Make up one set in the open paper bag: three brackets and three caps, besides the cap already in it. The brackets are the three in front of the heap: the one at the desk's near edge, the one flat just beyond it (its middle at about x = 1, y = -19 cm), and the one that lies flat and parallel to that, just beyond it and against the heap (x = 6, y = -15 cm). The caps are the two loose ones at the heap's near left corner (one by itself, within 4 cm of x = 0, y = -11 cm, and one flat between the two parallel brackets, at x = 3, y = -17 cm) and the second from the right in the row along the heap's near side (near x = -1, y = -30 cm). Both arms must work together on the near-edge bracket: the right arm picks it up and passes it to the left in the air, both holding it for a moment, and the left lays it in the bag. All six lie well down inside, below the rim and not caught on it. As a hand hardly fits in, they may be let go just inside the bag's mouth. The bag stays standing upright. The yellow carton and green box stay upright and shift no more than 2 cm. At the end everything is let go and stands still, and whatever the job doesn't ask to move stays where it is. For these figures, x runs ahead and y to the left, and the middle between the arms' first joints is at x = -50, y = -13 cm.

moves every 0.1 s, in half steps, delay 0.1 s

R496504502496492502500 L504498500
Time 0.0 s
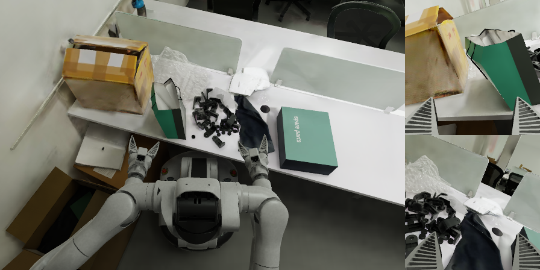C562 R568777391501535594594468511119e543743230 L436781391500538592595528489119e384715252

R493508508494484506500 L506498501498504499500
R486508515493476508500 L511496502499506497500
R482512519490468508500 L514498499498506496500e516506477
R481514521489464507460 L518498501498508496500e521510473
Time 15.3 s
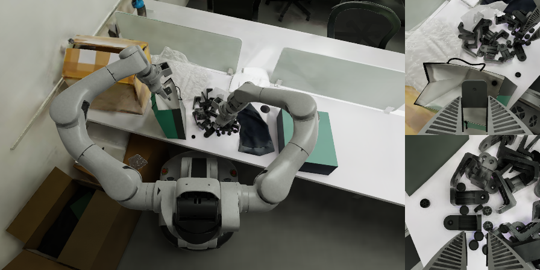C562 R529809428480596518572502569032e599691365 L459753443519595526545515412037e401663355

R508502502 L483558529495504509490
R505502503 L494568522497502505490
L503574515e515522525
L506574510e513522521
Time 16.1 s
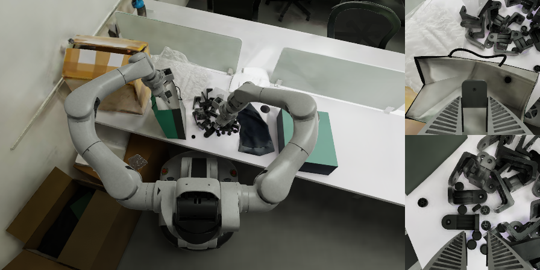C562 R529809428481596518572501570032e599691365 L458775450514596524543516411037e407668363

L504532500
L504526500
L504522500
L504518500e510496506
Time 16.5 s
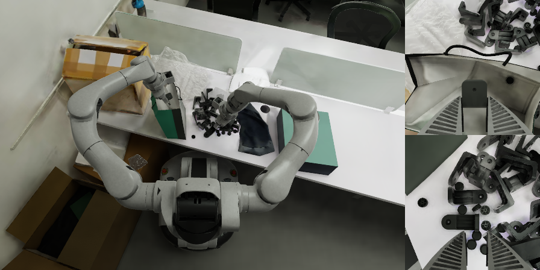C562 R529809428481596518572501570032e599691365 L458780451514596524543516411037e408670364

L503514499e511494504
L504504505
L504506505
L502512501
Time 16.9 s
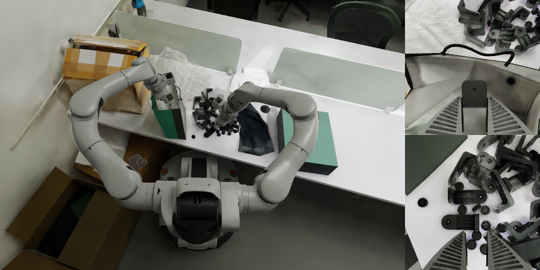C562 R529809428481596518572501570032e599691365 L458781452515596524543516411037e409670365

L501512498
L502508497498500499514
L501504498498500499512
L499504497499500502511
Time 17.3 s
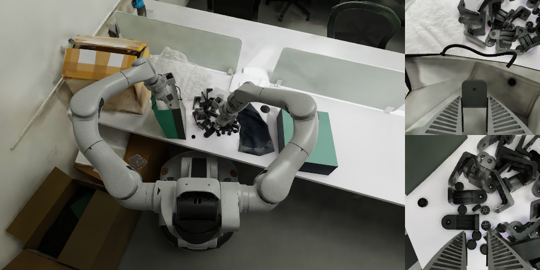C562 R529809428481596518572501570032e599691365 L459782452515596524543515411045e409671365

L500504496
L499504495
L498502496
hold
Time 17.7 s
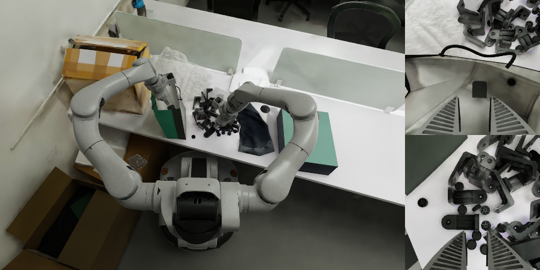C562 R529809428481596518572501570032e598692366 L459783452515596524543516411047e409670365

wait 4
R490516513 L500476493
R480532526 L496454486
R477536519 L496432484
R480532511 L494426483
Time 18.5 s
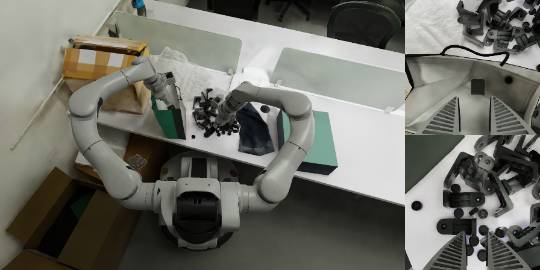C562 R528813432482597519572500569032e596694368 L458776449514596523543515411047e408667363

R483526509500500500500 L494428483
R486524508 L484430479
R487524506 L476430477501498498500
R490524506 L472434484
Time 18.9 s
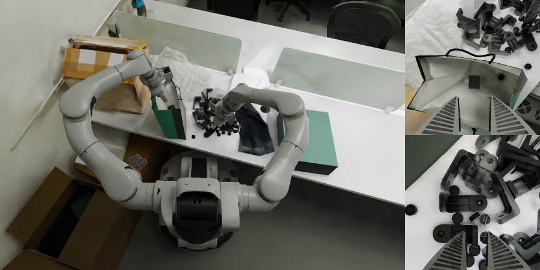C562 R526818433483597518572499569032e593697370 L456763444515596522543514411047e405661357

R494514503502500501468 L457448482501496498500
R495506501499500502468 L442460476501494498500
R496500500499500502488 L441466477503492499500e470480452
R498500499500500500492 L440472476501492498500e470482452
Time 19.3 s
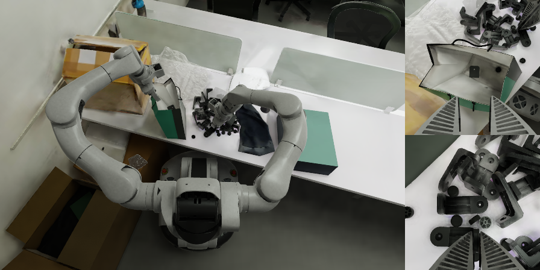C562 R525820434482597519572500569009e592699370 L445757438514597522547513413047e399657349

R499500497500500500492 L440470479504494498500
R499500497500500500492e504508498 L439476481503494499500
R497502498 L440480476501494498500
R502504497 L437482477501494498500
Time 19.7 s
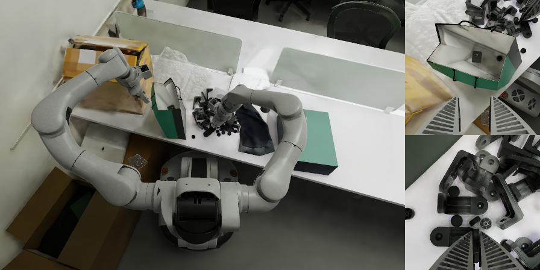C562 R525820434482597519572500569009e592699370 L435753434514596523550513415047e394656341

L442482480502494497500
L467484490
L472486493503498499500
L469490489500498500500
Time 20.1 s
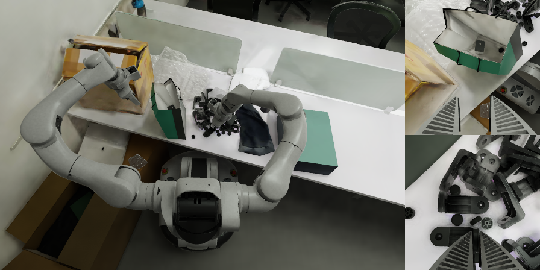C562 R525820434482597519572500569009e592699370 L424751429514596523554512417047e388658334

L473490491e495492476
L477488496503498499500e497488477
L483482502
L487484502
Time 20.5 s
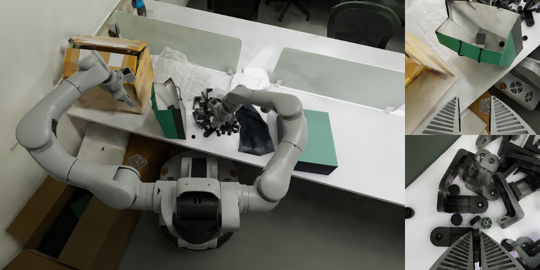C562 R525820434482597519572500569009e592700370 L419751427514596523556512418047e387657330

L489492498
L489494498500500500500
L489494498e505486491
L488494500502498501500e506484490
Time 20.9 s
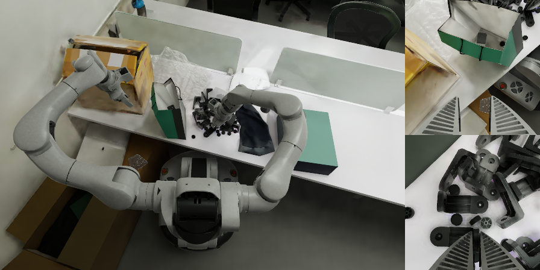C562 R525820434482597519572500569009e592700370 L417751426514596522556511418047e386657329

L493484505
L495488504
L499496502
hold
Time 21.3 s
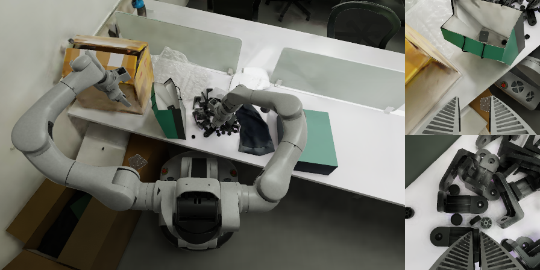C562 R525820434482597519572500569009e592699370 L416750426514596524557512419047e387655327

hold
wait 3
R495468493
R491436483
R475404476501498503492
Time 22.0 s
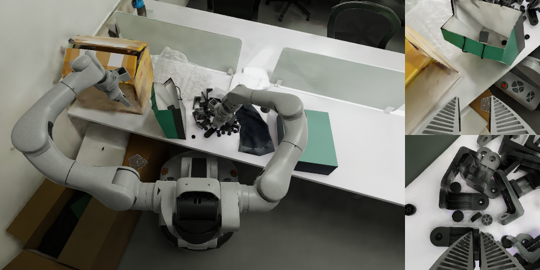C562 R525816431483597518572499570009e593696370 L416749426514596524557512418047e387655327

R468388472503496502492
R455382490507488500492e498452496
R447384508511480497492e476458505
R443394518510474494492
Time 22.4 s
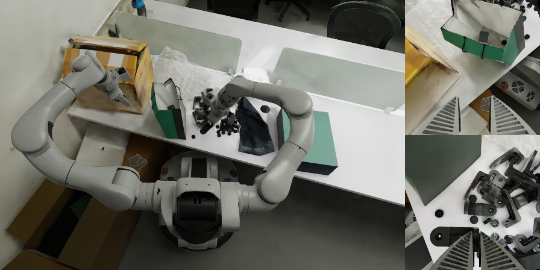C562 R518796428482596520567497574009e593688369 L416749426514596524557512418047e387655327

R440396528513470494492
R436392534515470495492
R435394532513470494492
R430400533514470492492
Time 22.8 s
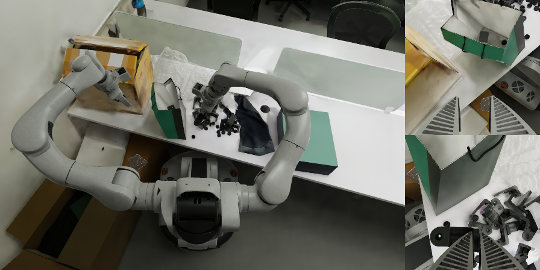C562 R505774434482595525548486587009e582677371 L416749426514596524557512418047e387655327

R424404535516468493492
R414414540515466495492
R406424542513466494492
R406448538512470495492
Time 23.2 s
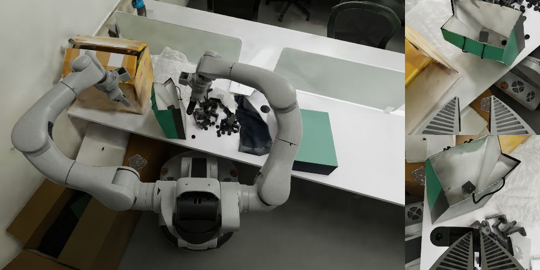C562 R490757442481594529526476594009e568670372 L416749426514596524557512418047e387655327

R416470532512476495492
R425480530509478496492
R444484521505484499492
R444492521507484500492
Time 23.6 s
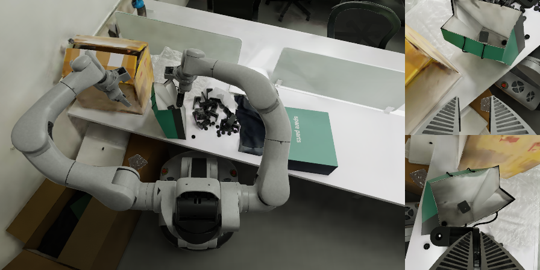C562 R477753448480592532511469594009e555669372 L416749426514596524557512418047e387655327

R434496526508482498492
R424500527506478497492
R443502518504484498492
R450522515504488498492
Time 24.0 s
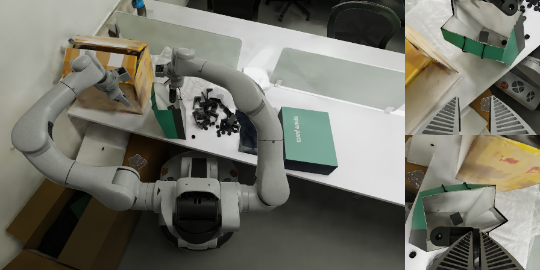C562 R466753453478591535500465593009e546673372 L416749426514596524557512418047e387655327

R449542519505486499492
R443554518505484499492e461564507
R463534508503490499492e475548506
R480548495
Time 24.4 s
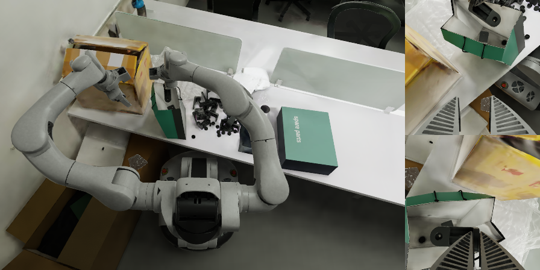C562 R459761458478590537492461592009e540681373 L416749426514596524557512418047e387655327

R492562498
R492572498
R494554499
R494544499
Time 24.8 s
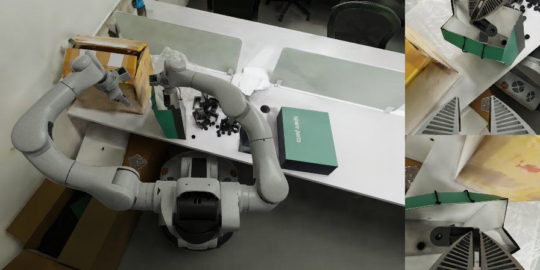C562 R458771458477590536493461592009e539687374 L416749426514596524556512418047e387655327

R493540500e501538505
R496538500e501538505
R499536495
R499526497
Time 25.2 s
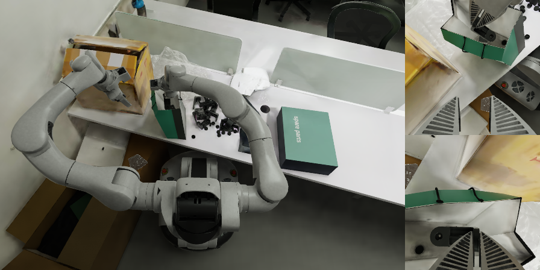C562 R458780458477590536492461592009e539694375 L416749426514596524556512418047e387655327

R496518500
R496514500
R496510500
R496510502
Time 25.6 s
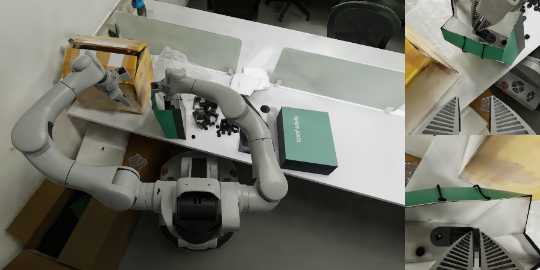C562 R458783458477590536492461592009e539696375 L416749426514596524556512418047e387655327

R497510501
R495510501
R495508501e500516500
R495502501500496500519e502514501
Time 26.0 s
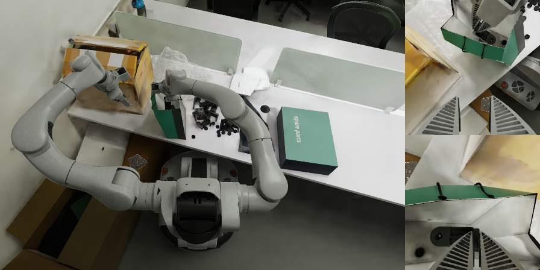C562 R458785458477590536492461592009e539697375 L416749426514596524556512418047e387655327

R499502495497498501519
R498500496499500502515
R497498498
R497498498
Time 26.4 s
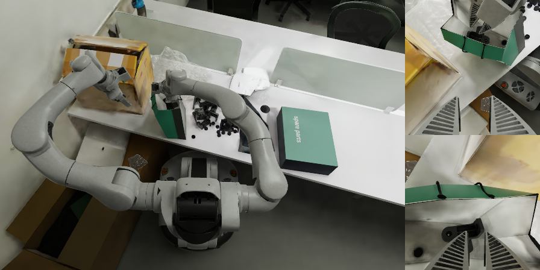C562 R458785458477590536491461592025e540699375 L416749426514596524556512418047e387655327

R497498498
R497498498
R497498498
hold
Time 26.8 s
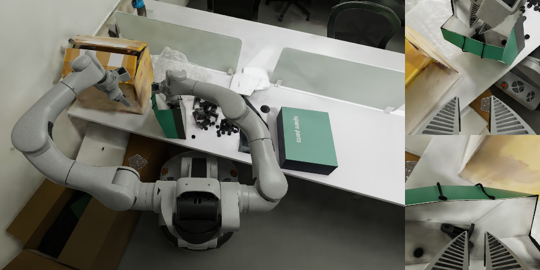C562 R458785458477590536491461592025e540698375 L416749426514596524556512418047e387655327

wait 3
R498470499
R499442497
R500406500
R504386500
R516380496500504500500
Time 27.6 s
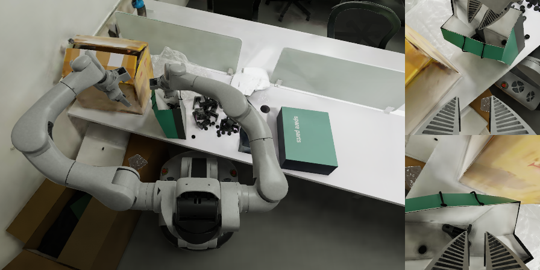C562 R457769457476591535491462592025e541691375 L416749426514596524556512418047e387655327

R529386489497508501500e518446497
R551436481496514502500e544470505
R570488479495520501500
R582512471492522502500
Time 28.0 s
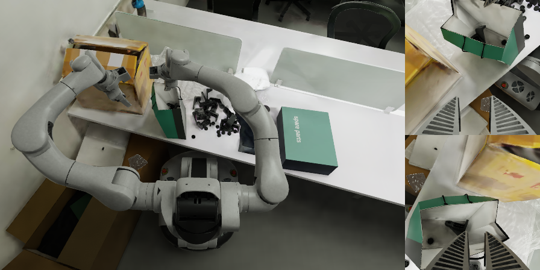C562 R464756452477591534499465594025e546682375 L416749426514596524556512418047e387655327

R554508483495514501500
R555516481495514501500
R560522472494516503500
R572528468492520502500
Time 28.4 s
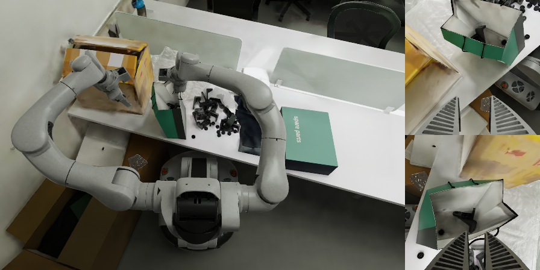C562 R475757447478592532510469595025e556683376 L416749426514596524556512418047e387655327

R553522480493514500500
R551530481493514500500e535504500
R555538477492518502500e545510498
R567540477492522502500
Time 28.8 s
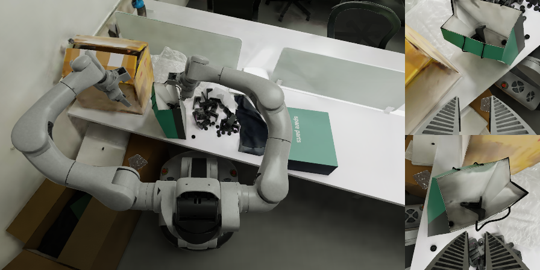C562 R485763442479593530521475594025e565686377 L416749426514596524556512418047e387655327

R547530483494514503500
R545544482492514502500
R545552478492518502500e534520497
R553566473487522502500e538520494
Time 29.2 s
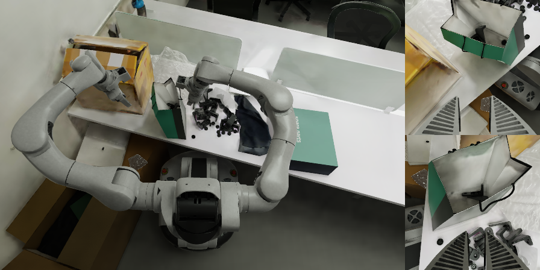C562 R493771437480594526533481593025e572691377 L416749426514596524556512418047e387655327

R536538491495514501500
R527542493496512502511
R529560487494516503511
R532572484491520504506e530520492
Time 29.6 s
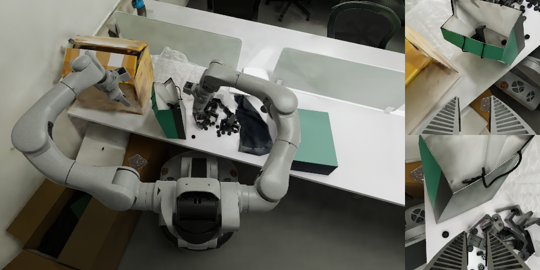C562 R500780435481595525543486589034e578694376 L416749426514596524556512418047e387655327

R521550487494514503500e523496493
R519540499496512502500
R520552498495514504500
R528570488491518504500
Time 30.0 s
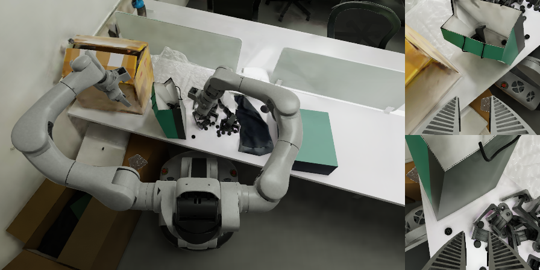C562 R504791432481596522553491585035e582697374 L416749426514596524556512418047e387655327

R520554489494514503500e517508494
R518546492495510501500e513500494
R513530501499508502500
R511532497496510502500
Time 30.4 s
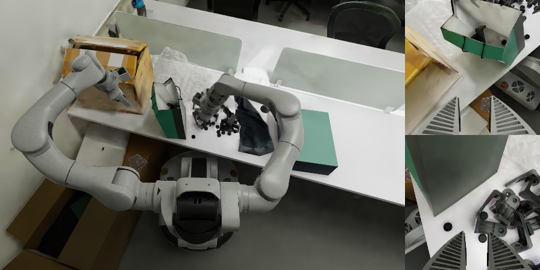C562 R507800431481596519560496580035e585701373 L416749426514596524556512418047e387655327

R513534494495508501500
R512528495497506501500
R511522497
R509520496498504499500e504498498
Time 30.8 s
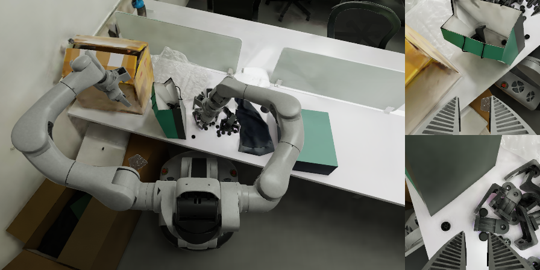C562 R509805430480596518563498578035e586703373 L416749426514596524556512418047e387655327

R509518496e503494499
R503510502500504500500
R503510502
R507514500499504502500
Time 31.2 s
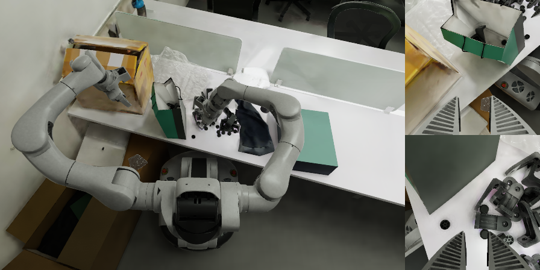C562 R509807429480596518565499576035e587703372 L416749426514596524556512418047e387655327

R508512498
R505508499
R504506498
R504506498
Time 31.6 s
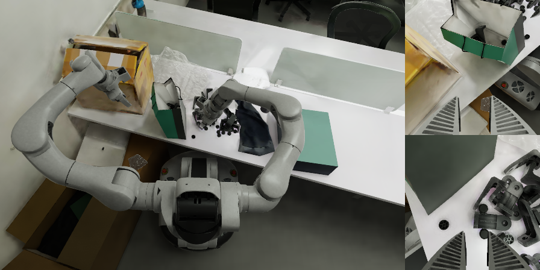C562 R510808429480596518566500575035e588704372 L416749426514596524556512418047e387655327

R503506499
R503506499
hold
hold
hold
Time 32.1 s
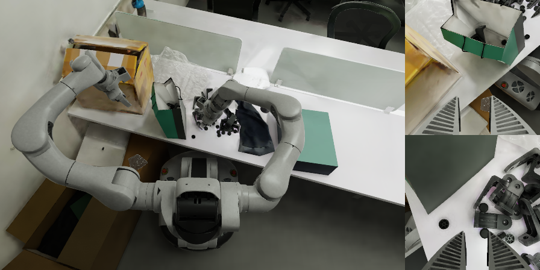C562 R510809429480596517566500575035e587705373 L416749426514596524556512418047e387655327

hold
R487514514499506497500
R476526521499510497500
R473524514500508500500
R482524508
R486524508499504502500
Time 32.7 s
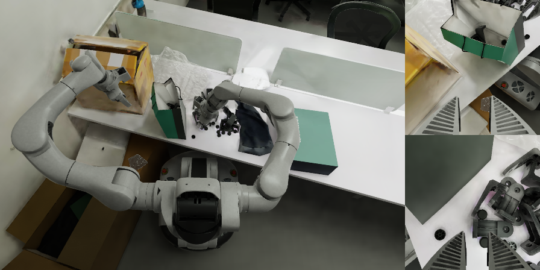C562 R506813432482597519570499572035e582707374 L416749426514596524556512418047e387655327

R489522507
R492516507500502500500
R495514504
R498512503
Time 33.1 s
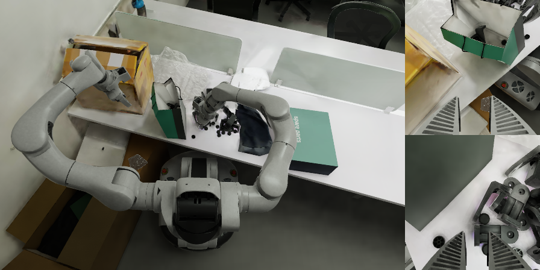C562 R505817433482597518571500570035e580709375 L416749426514596524556512418047e387655327

R500512504
R499512506
R498512503
R498512503
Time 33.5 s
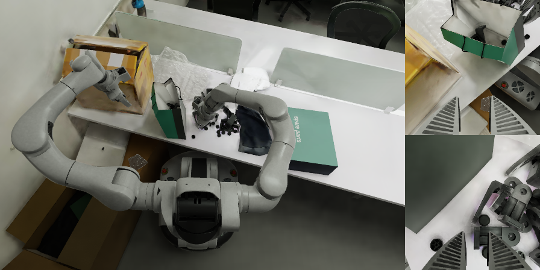C562 R504819434482597519571500570035e579711375 L416749426514596524556512418047e387655327

R499508502
R499504502500500500465
R499500502500500500465
R499500502500500500485
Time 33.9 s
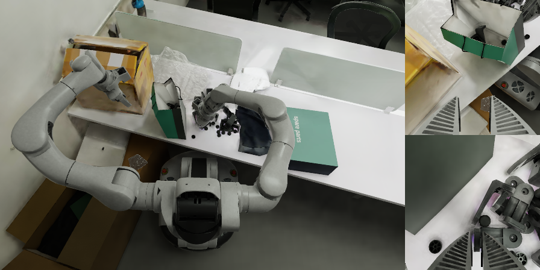C562 R504820434482597519571500570012e578711375 L416749426514596524556512418047e387655327

R500500500500500500492
R500500500500500500492
R500500500500500500492
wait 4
R500468500
R500438500
R502412473
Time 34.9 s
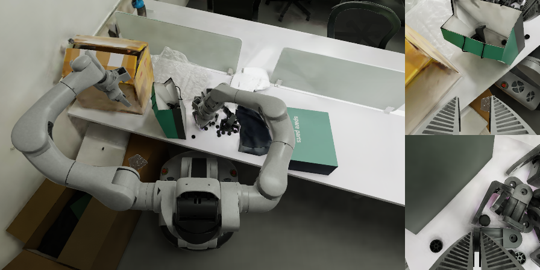C562 R504816434482597519572500570009e580708375 L416749426514596524556512418047e387655327

R503404446
R494392455503486499492
R485384478506474501492
R475382499506466501492e495448501
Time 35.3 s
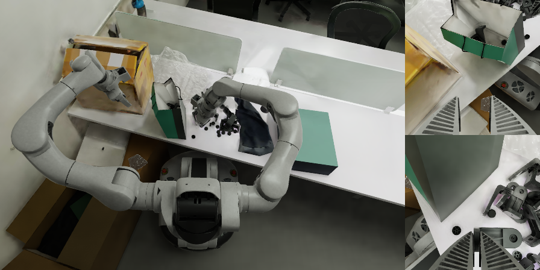C562 R503798426481596518567500574009e583699374 L416749426514596524556512418047e387655327

R472386512507464500492
R470394515507464500492
R469400514507462500492
R460410516506464501492e471432497
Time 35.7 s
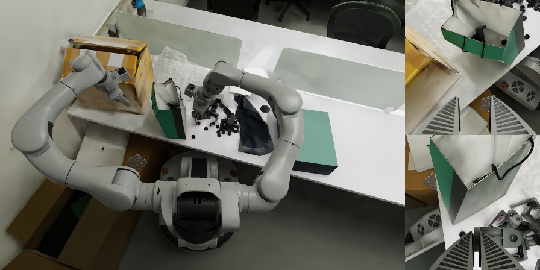C562 R496776428475595517546496589009e580690374 L416749426514596524556512418047e387655327

R449416519506464501492e467424493
R440426532511466502492
R435442529511468502492
R448464521506474501492
